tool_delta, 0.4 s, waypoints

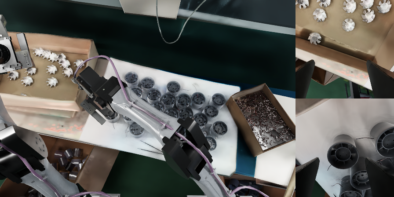R -145 742 281, -30 92 24, 64 0 77, 79. L -421 582 373, -14 83 53, 97 0 25, 87. Camera 814, 0 91 41, 100 0 0

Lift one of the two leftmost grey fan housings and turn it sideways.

R486501528500500500499 L500500500
